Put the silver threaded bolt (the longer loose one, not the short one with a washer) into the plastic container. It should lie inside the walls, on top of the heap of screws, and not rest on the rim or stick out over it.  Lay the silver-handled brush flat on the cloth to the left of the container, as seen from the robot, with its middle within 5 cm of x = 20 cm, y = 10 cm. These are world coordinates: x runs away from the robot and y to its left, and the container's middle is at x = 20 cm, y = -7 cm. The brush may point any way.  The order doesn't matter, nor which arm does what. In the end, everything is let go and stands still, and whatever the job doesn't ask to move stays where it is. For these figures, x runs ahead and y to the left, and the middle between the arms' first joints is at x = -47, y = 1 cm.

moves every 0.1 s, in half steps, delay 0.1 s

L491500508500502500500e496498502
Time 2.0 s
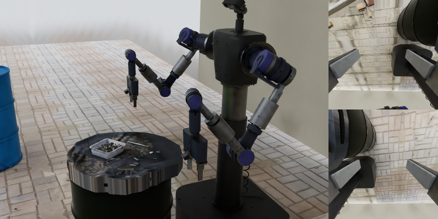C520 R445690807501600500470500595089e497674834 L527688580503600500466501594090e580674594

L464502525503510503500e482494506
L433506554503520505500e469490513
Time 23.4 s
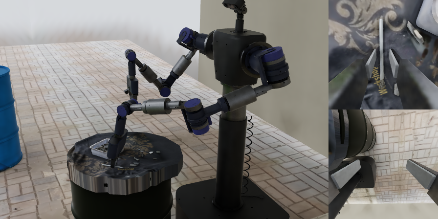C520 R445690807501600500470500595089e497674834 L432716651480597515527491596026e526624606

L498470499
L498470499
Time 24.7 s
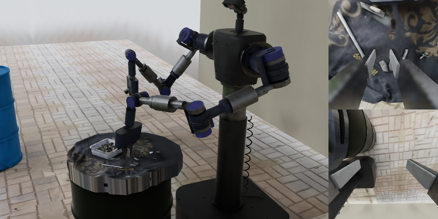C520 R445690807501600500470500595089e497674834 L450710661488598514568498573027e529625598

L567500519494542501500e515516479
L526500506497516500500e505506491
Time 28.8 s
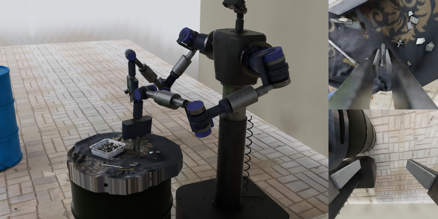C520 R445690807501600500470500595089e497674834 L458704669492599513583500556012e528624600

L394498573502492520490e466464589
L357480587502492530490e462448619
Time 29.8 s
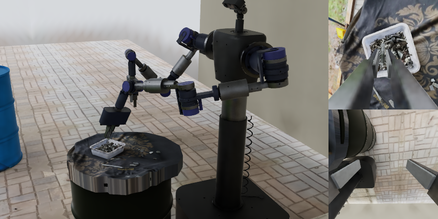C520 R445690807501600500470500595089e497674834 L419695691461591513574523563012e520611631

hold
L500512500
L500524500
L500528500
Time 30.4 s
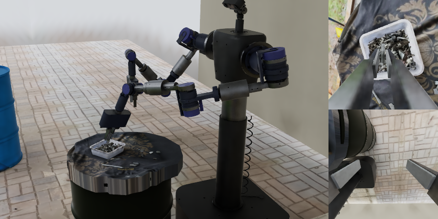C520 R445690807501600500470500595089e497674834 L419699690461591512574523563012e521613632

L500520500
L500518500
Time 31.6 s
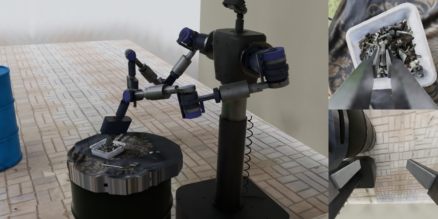C520 R445690807501600500470500595089e497674834 L419708691462591512574523563015e522616636

hold
hold
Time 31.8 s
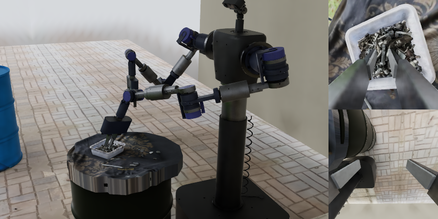C520 R445690807501600500470500595089e497674834 L420707691461591513574522563022e522616636

hold
hold
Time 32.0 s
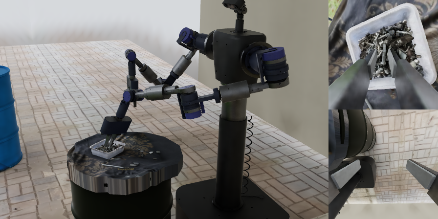C520 R445690807501600500470500595089e497674834 L419707691461591513574522563021e522616635

hold
L500488500
L500476500
L498476499
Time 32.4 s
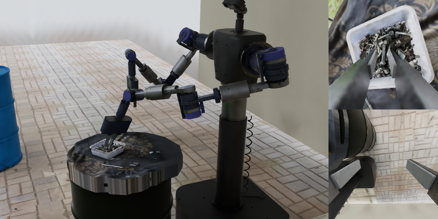C520 R445690807501600500470500595089e497674834 L420706691461591513574522563021e522615634

L498488499
hold
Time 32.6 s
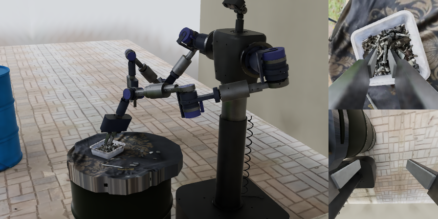C520 R445690807501600500470500595089e497674834 L419704691461591513574523563021e522614633

hold
hold
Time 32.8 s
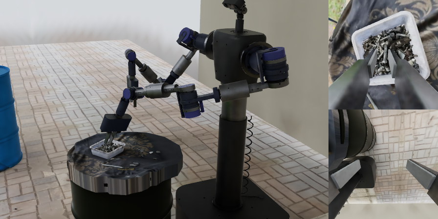C520 R445690807501600500470500595089e497674834 L419704691461591513574523563021e521614633

L506498499e500500497
L520494498500500497500e498498477
L536484494499500494500e497496456
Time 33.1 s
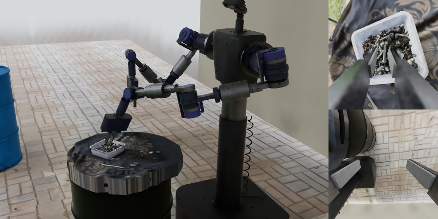C520 R445690807501600500470500595089e497674834 L421704691462591513575522563021e521614631

L547470490499502494500e498496436
L550454484e500496425
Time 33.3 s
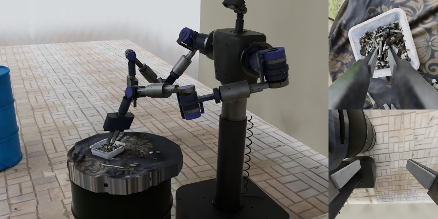C520 R445690807501600500470500595089e497674834 L425702690464592513575521563021e521614626

L546442478499500502500e502496422
L539436475499498504500e505496427
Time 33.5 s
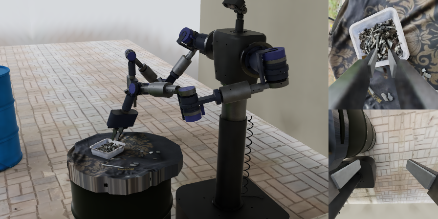C520 R445690807501600500470500595089e497674834 L431696689464593513575520562021e521613618

L529442477501498506500e507496441
L517462486e505496463
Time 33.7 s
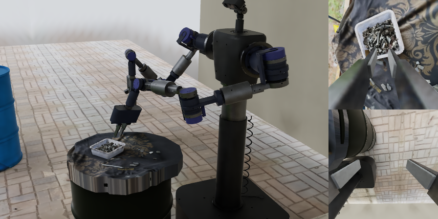C520 R445690807501600500470500595089e497674834 L434690687463592513575522563021e522613612

L506486492e503498484
hold
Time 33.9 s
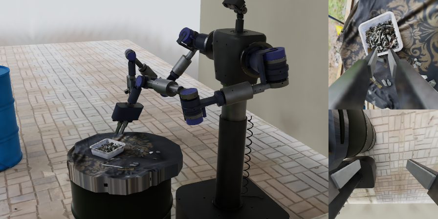C520 R445690807501600500470500595089e497674834 L436687685462592513574522563021e522612608

hold
hold
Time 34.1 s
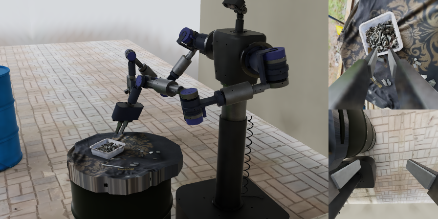C520 R445690807501600500470500595089e497674834 L436686685462591513574522563021e522612608

hold
hold
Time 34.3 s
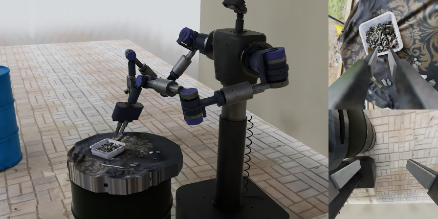C520 R445690807501600500470500595089e497674834 L436686685462591513574522563021e522612608

hold
hold
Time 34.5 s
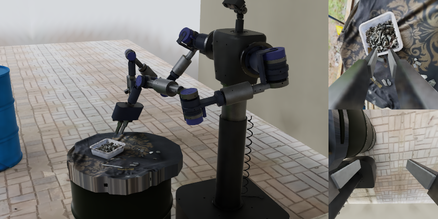C520 R445690807501600500470500595089e497674834 L436686685462591513574522563021e522612608

hold
hold
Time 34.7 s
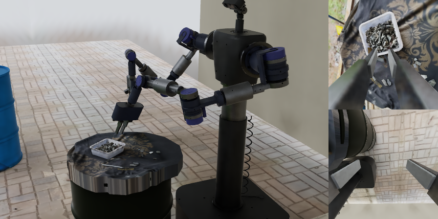C520 R445690807501600500470500595089e497674834 L436686685462591513574522563021e522612608

hold
hold
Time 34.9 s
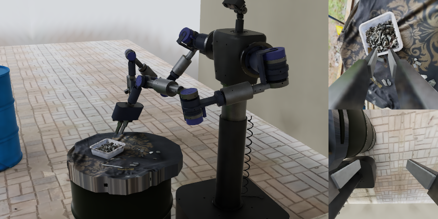C520 R445690807501600500470500595089e497674834 L436686685462591513574522563021e522612608

hold
hold
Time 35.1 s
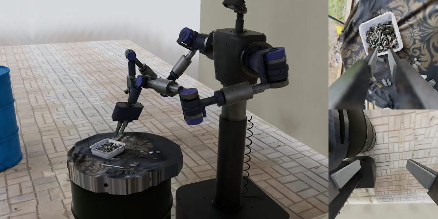C520 R445690807501600500470500595089e497674834 L436686685462591513574522563021e522612608

done
